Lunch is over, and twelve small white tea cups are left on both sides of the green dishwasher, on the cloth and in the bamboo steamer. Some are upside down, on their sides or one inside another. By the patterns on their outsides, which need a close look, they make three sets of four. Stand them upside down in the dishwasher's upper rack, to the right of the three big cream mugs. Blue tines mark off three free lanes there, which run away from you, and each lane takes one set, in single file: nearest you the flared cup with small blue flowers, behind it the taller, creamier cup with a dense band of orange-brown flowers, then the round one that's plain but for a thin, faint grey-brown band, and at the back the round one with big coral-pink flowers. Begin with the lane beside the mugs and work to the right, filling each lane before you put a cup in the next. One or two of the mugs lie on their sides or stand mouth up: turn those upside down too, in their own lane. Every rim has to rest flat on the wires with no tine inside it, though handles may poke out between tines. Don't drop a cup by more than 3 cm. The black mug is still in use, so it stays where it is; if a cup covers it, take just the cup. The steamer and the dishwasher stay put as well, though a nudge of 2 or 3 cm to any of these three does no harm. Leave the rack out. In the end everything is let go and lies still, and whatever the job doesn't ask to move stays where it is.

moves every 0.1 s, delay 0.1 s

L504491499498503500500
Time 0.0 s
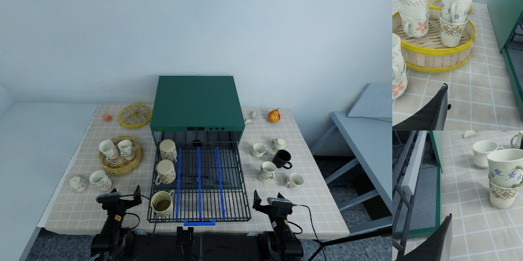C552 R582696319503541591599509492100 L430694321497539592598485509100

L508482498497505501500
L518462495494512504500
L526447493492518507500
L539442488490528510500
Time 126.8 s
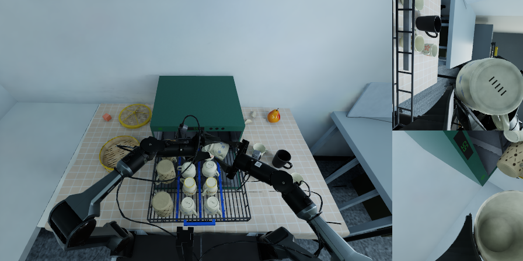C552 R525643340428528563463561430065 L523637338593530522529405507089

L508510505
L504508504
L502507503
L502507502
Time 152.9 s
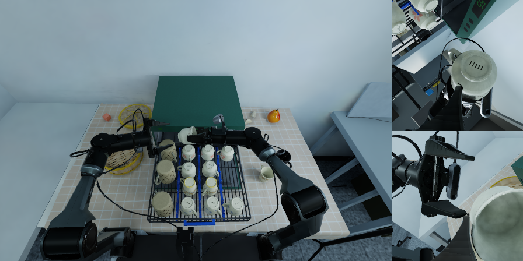C552 R495642356402516514521562575069 L480635352587527541484436575074

R496488502501499504490 L500503498
R498487500502499504490 L500503499
R498488500502499503490 L500503500
R498489500502499503490 L500502500
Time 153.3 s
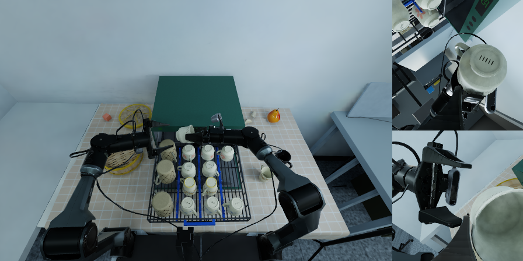C552 R495641357402515515521562575069 L480636351587527540484437576074

R498491499502499503490
R499494499
R499497498
R500499498
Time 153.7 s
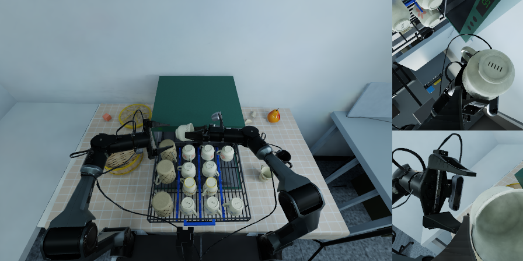C552 R495639357402513515519562576069 L480636351588527540484437576074

hold
hold
hold
hold
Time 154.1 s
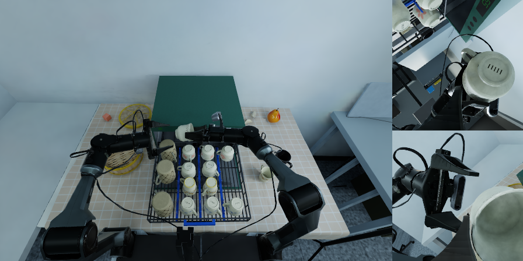C552 R494638356402512514518561577069 L480636351588527540485437576074

hold
L507502507500500500519
L514503514500499500519
L524504518500499499510
L530503520
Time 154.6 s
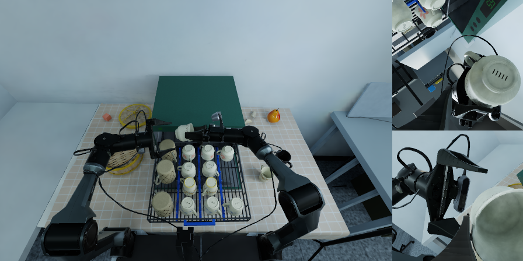C552 R494638356402512514518561577069 L483638352588528538485439578092

L530501518
L527501516
L516498509
L508495503
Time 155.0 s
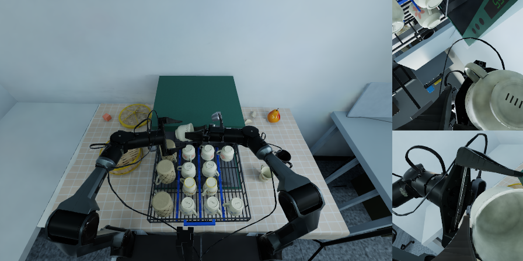C552 R494638356402512514518561577069 L492641357588528538485440578093

L503493501
L502493500
L501493500
L501493500
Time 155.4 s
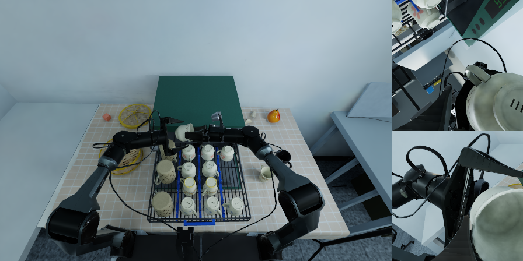C552 R494638356402512514518561577069 L494641357588528539485439578093

L500493500
L500493500
L500494500
L500495500
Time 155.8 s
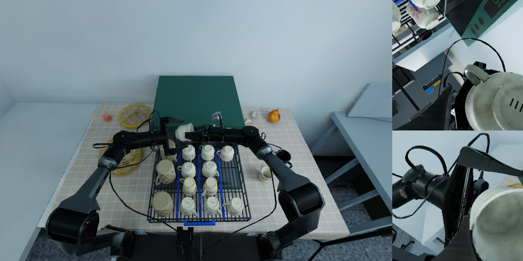C552 R494638356402512514518561577069 L494641357588527539484439578093

L500496500
L500498500
hold
hold
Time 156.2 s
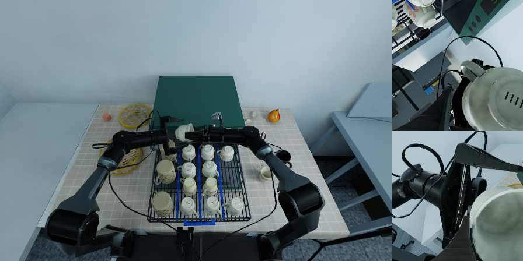C552 R494638356402512514518562577069 L494640357588527540484438577093

hold
L500500500500501500460
L500500500500501500460
L500501500500501500472
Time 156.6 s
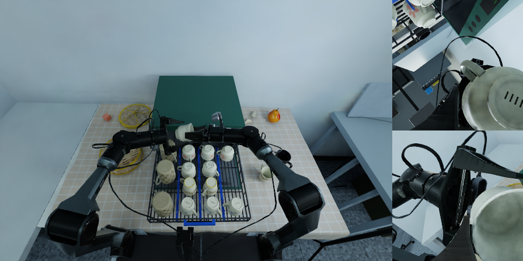C552 R495638357402512514518562577069 L494639357588527540484438577065

L499501501500500499487
L499501501500500500487
L500501501500500500487
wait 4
R500500500499500500522
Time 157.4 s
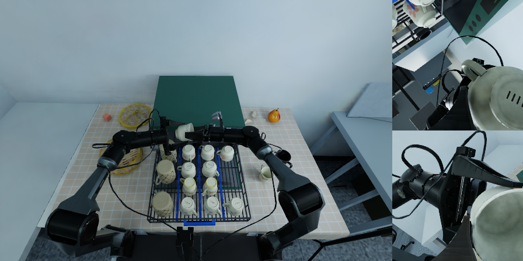C552 R495638357402512514518561577069 L494639357588527540484438576065

R500500500499500500522
R499501500499500500515
hold
hold
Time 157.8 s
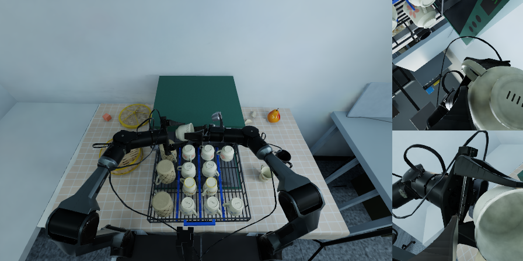C552 R494638356402512514518562576089 L494640357588527540485438577065

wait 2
R510500498500500499500
R520499495501500498500
R539501491501501496500 L504498496504504503490
R553503490500503493500 L509496493509508507490
R565515487498508487500 L517494491519515515490
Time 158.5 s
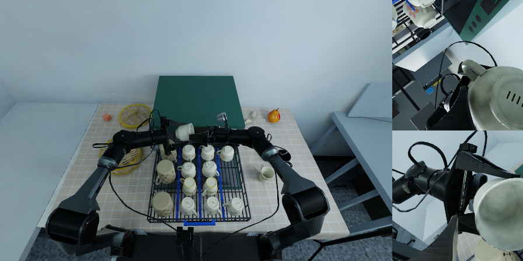C552 R504638354402514515521561576089 L494639357588527539486435575065

R571527484495513481500 L526494489528520521490
R573543488493519476500 L530499491534523526490
R572553493491524473500 L531504495537523528490
R571559496490526473500 L532511497538524528490
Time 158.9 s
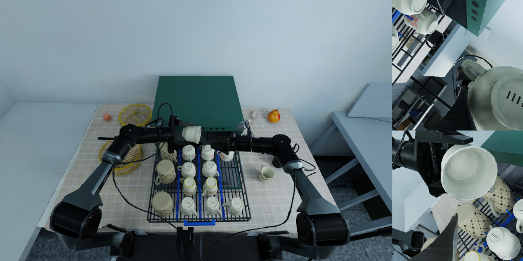C552 R526648348411537528546559566089 L503638354588537529519415549065

R571561498489527473500 L533516498539524529490
R573560498489528474500 L534521499539525528490
R574559497490528474500 L534523501539526528490
R575558495491528475500 L534524503540526527490
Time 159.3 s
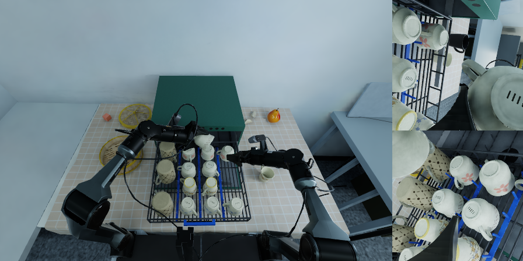C552 R548667345436564543577549541089 L515645352583552521552415503065

R577557493491528475500 L535524503540527526490
R577554492492526474500 L537527502540528525490
R577552491493525473500 L538529502539528524490
R577544495496522472500 L540534499539529524490
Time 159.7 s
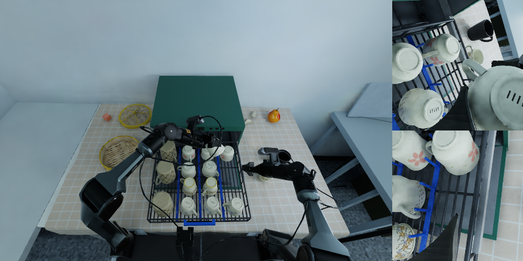C552 R571686341469582548595528512089 L527656350574565519565441452065

R576537499499520472500 L541538498539530524490
R561525503502515478500 L542540494536531522490
R545518505502511484500 L542540492534531520490
R526511504502507491500 L534531492527525514490
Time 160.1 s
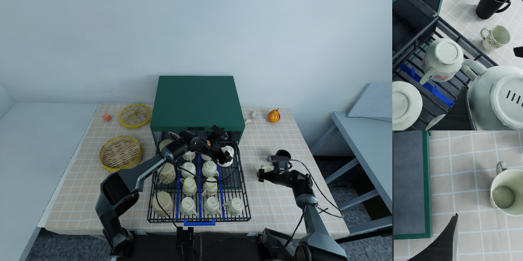C552 R589695340497587549600506496089 L538670347564574519553475419065

R515506503501504495500 L527521494522519510490
R509503502501502497500 L516507500514510504490
R507502502 L508498503509505501490
R506502502 L504492505506501499490
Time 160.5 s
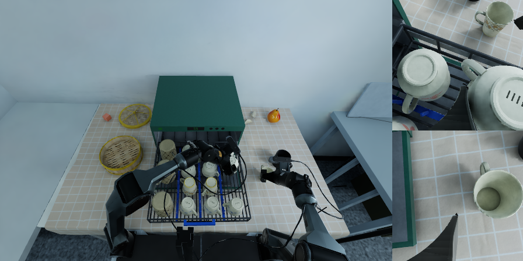C552 R593697340503587550600502492089 L545680344559578520536496407065

R506503502 L504491505505501498490
R505502502 L504491505505500498490
R503502501 L504491505504500498490
L503492503503500499490
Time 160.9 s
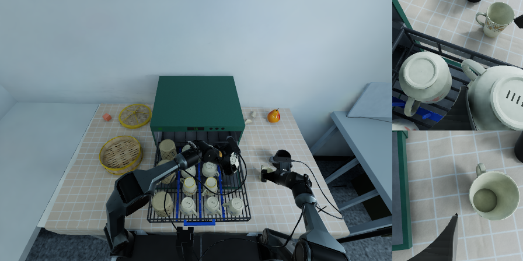C552 R594697340504587550600500491089 L545679344559578521536498407065

L502495501
L501498500
hold
hold
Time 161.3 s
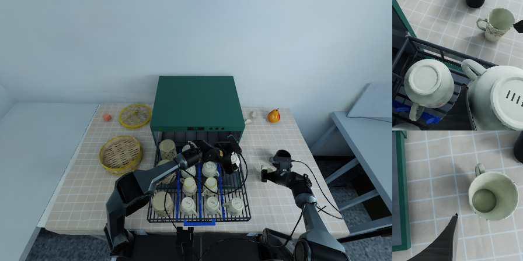C552 R594697341504586550600500491089 L546677345560577523535500407065

hold
hold
R498506504 L497509501499499500490
R497513509499501500500 L495517503497498499490
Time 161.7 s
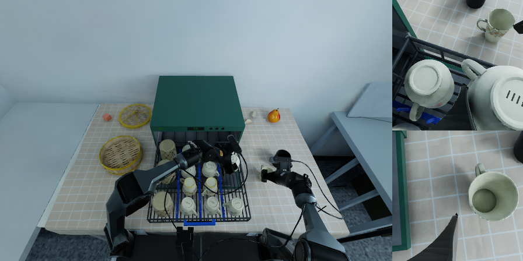C552 R594698341505587550600500491089 L546677345560576523536500407065

R496525516500502501500 L495528503497498499490
R496533522501503502500 L496533502
R498533522501503501500 L497531503
R499530520 L498529503
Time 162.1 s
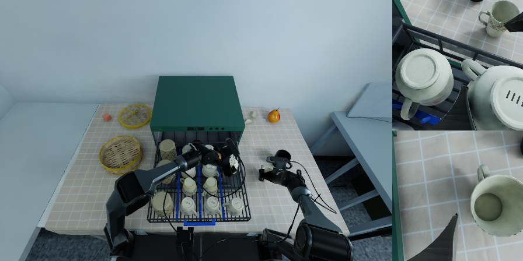C552 R594708346506587548599500488089 L545686345560576522537498407065

R502520514 L501519501501501500490
R504512509502501499500 L503510499502502500490
R502505505 L503504498
R501501503 L501503497
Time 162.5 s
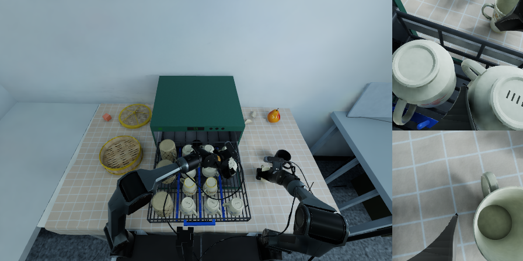C552 R595714349507587549599500487089 L546689345561576523536499407065

L500504498
L499504499
L499504499
L499504499
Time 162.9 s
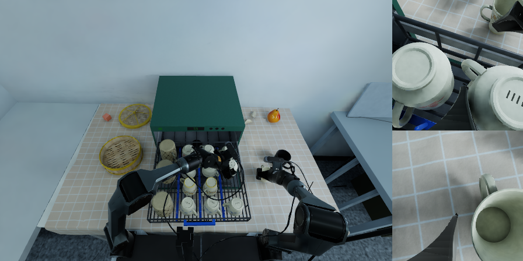C552 R596714350507587550599499487089 L546689345561576523536500407065

L499504499
L499503499
L500502499
hold
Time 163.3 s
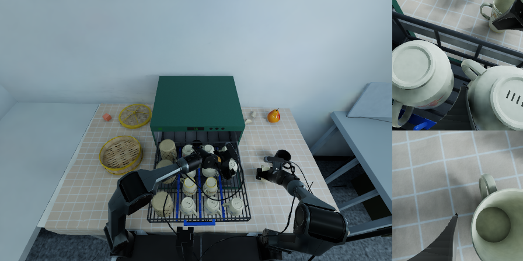C552 R596714350507587550599499487089 L546690345561576523535500406065

hold
hold
R500500500500499500464 L500500500500500500514
R500500500500500500464 L500500500500500500512
R500500500500500500477 L500500500500500500509
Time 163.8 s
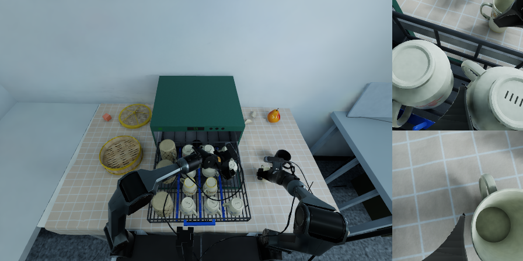C552 R595714350507587550599499487070 L546690345561576523536500407071

R500500500500500501490
R500500500500500501490
R500500500500500500490
L492492499
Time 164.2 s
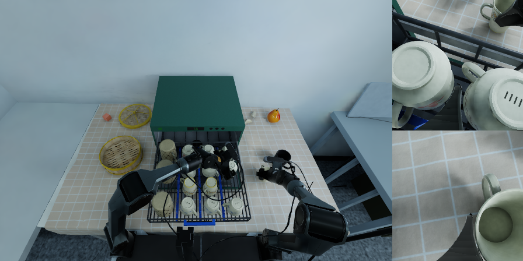C552 R595714350507586550599500488064 L546690345561576523536500407076

L484483499500499500500
R500491501500499500490 L473469498497496498500
R500481503501498499490 L466460496493493496500
R500463502 L461451501485486490500
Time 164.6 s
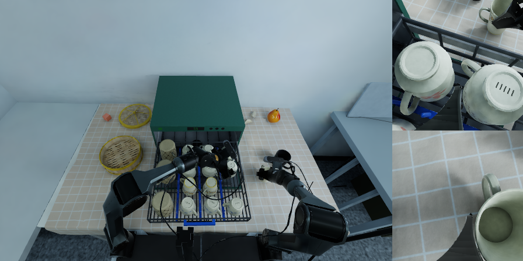C552 R595713350506587549599500488064 L542683344562575524537499407076

R502447503 L459447504477479484500
R493433503503503504490 L460447506470475479500
R485426502504506510490 L462448506466473475500
R468428504505512523490 L465450504463474473500
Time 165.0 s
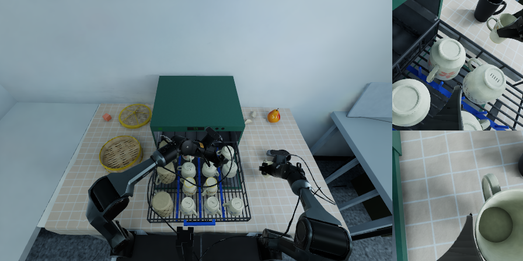C552 R594695351504586550599503486064 L529662348572566522556465425076

R454433505506515532490 L466451503462475472500
R439439506505517542490 L467453503462476470500
R430441505504516547490 L467454505463477469500
R426443503501514550490 L471461505463480470500
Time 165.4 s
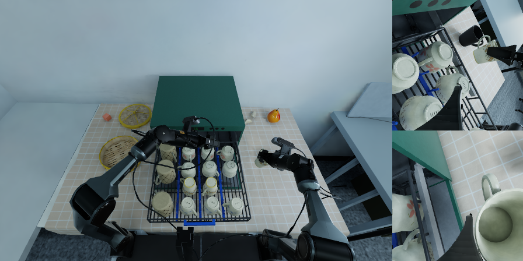C552 R581678353485582555589535472064 L520648350583552522556427460076

R425443501498512552490 L474466504464482470500
R427446500493510552490 L480476501471487476500
R429449500489509552490 L485482500478491482500
R433449498485507551490 L491490498488496490500
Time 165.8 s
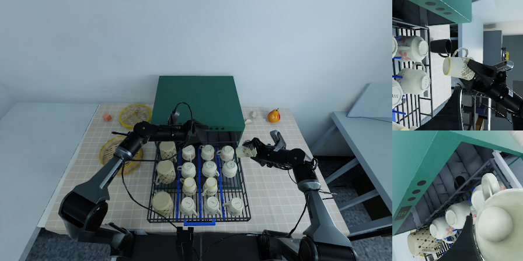C552 R558663355452566558552574458064 L512637354590534526535406501076

R437450496483506551490 L495496497494499495500
R443454495479505550490 L498499496497501498500
R447457495477504548490 L499500496
R456467499474505545490 L499501496
